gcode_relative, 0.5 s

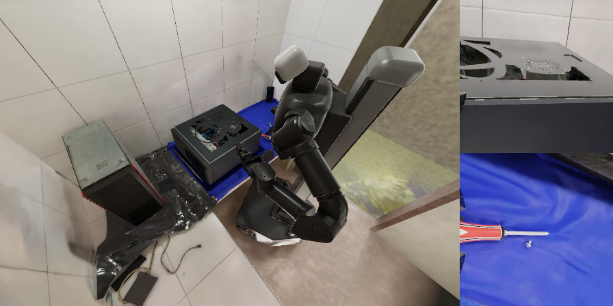R 174 -304 59, 52 -9 -85, -18 -98 -1, 41. L 265 96 233, 68 -65 -33, -33 13 -93, 25. Camera 15 706 944, 29 -58 -76, -89 -45 1

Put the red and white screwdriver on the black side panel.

T1 G91 G1 X19.5 Y-4.4 Z-34.6 A0.1 B0.2 C-1.3 S40.6
T2 G91 G1 X0.0 Y0.0 Z0.0 A0.0 B0.0 C0.0 S23.9
